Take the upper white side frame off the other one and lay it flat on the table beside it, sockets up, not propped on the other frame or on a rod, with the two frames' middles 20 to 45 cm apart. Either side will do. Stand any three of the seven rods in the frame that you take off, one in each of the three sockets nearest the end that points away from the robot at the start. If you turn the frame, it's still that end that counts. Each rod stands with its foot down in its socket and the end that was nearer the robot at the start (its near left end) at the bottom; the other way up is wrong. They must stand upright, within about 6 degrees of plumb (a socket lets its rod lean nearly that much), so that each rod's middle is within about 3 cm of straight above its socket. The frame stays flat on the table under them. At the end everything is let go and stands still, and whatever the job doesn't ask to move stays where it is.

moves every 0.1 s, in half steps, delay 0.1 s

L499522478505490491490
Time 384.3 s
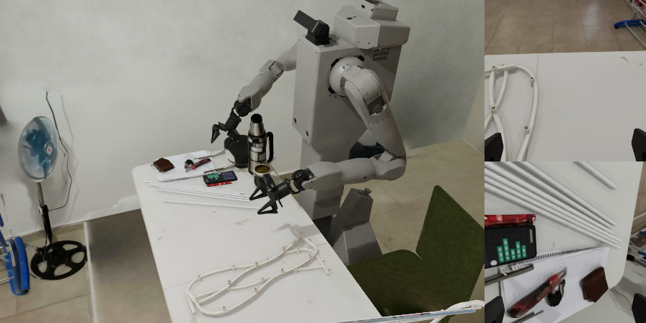C535 R472797716450584479421446472089e544753826 L511797602413538470468502595089e658785660

L502548454511480481490
L498536465509486486494
L496534464511484487490
L501550456513480481490
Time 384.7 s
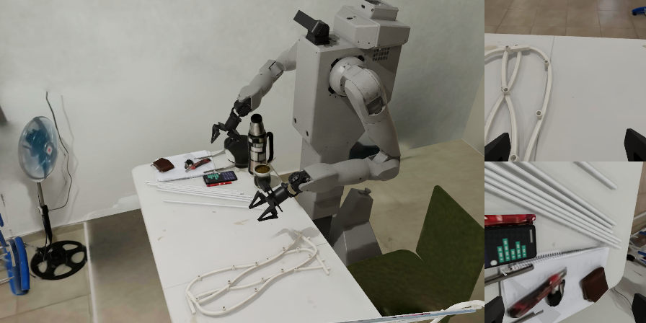C535 R472797716450584479421446472089e544753826 L511803596419547463459501591077e652787662

L498536463509484486494e469514485
L493534466511486487490e468514478
L500548458513484481490
L501534456507486486494
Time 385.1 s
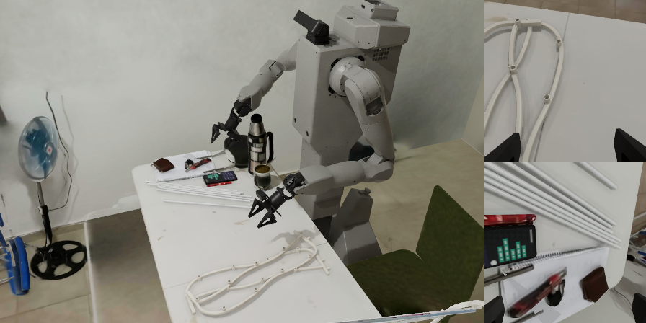C535 R472797716450584479421446472089e544753826 L511810589429558459448498586062e645789662

L494532464509484488490
L497546467515482482490e450514486
L497556456516476478484e433516484
L493548455516478480490
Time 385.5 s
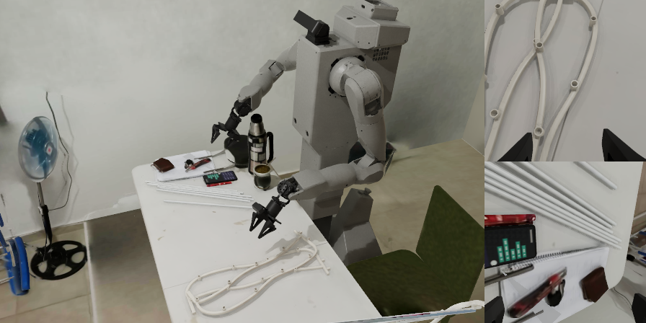C535 R472797716450584479421446472089e544753826 L511819582443569455437498577046e635792663

L498524465507484486494
L491526488506494496500e489504473
L491538501e518502456
L504542484
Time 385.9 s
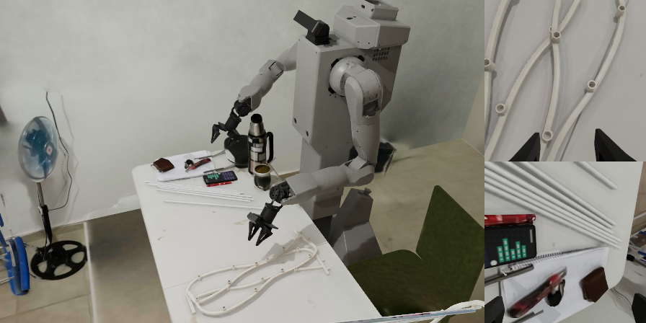C535 R472797716450584479421446472089e544753826 L509824578451575455430497571038e626793661

L519536464496496492500
L508528484
L500524494e518500457
L498518493e521500448
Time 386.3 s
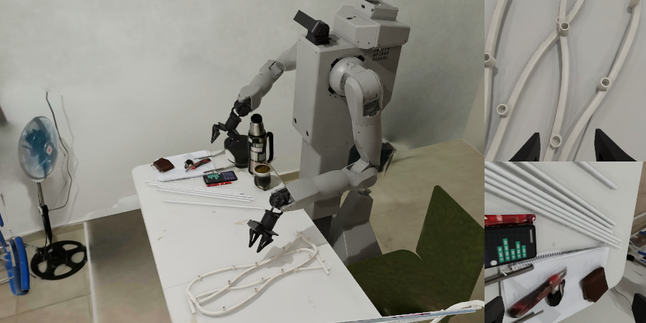C535 R472797716450584479421446472089e544753826 L510830574454576454429499570038e628793656

L503516486
L513516471498498495500
L507520486
L502514494e510498474
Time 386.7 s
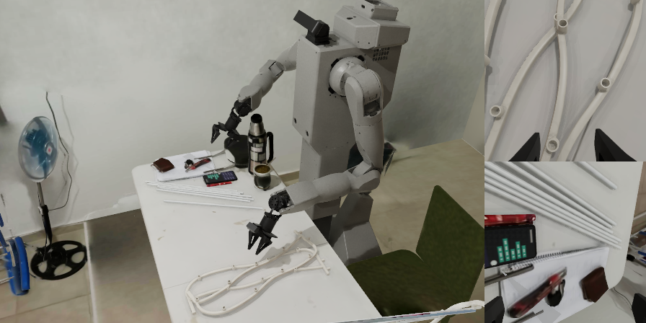C535 R472797716450584479421446472089e544753826 L510833573454576454429499570038e630793651

L501506496e511498474
L503502491
L507502488
L505504493
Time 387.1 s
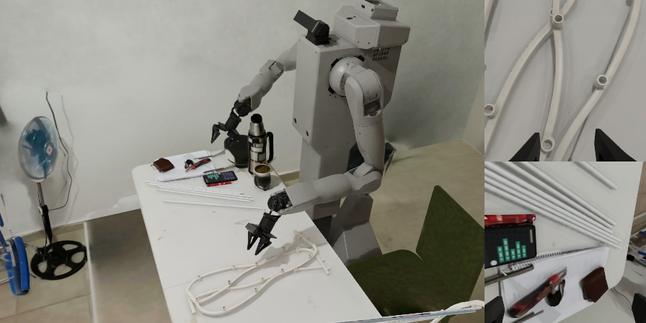C535 R472797716450584479421446472089e544753826 L509834574454576455429498571038e631793648

L505504493
L504504495
L503502497
hold
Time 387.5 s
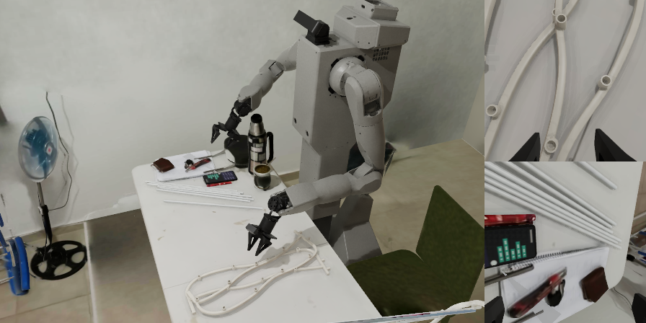C535 R472797716450584479421446472089e544753826 L510834574454576455429499571038e631793647

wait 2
L483518481
L469536463
L466536458
L461528456e469500444
